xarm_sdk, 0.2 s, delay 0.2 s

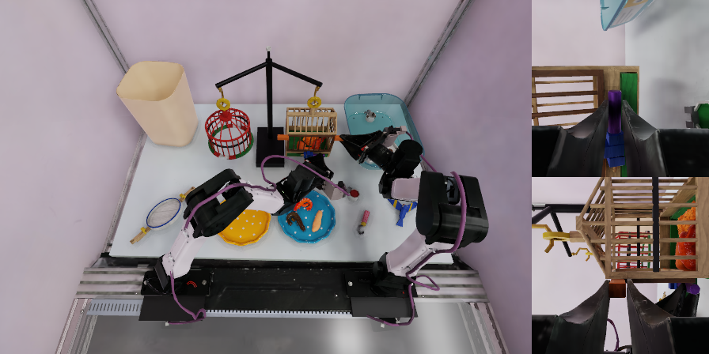R 404 -216 205, 78 62 1, 1 1 -100, 14. L 385 -152 121, 70 -68 -20, -24 4 -97, 11. Camera -123 9 849, 51 3 -86, 1 -100 -3
right.set_servo_cartesian([403.8, -215.8, 204.8, -89.2, -0.3, -51.4])
right.set_gripper_position(138)
left.set_servo_cartesian([384.7, -152.3, 121.1, -101.4, -7.8, -132.5])
left.set_gripper_position(111)

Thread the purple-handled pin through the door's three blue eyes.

right.set_servo_cartesian([403.9, -218.1, 205.5, -88.9, -0.6, -51.9])
right.set_gripper_position(0)
left.set_servo_cartesian([380.1, -155.2, 123.6, -101.4, -7.7, -132.4])
left.set_gripper_position(249)
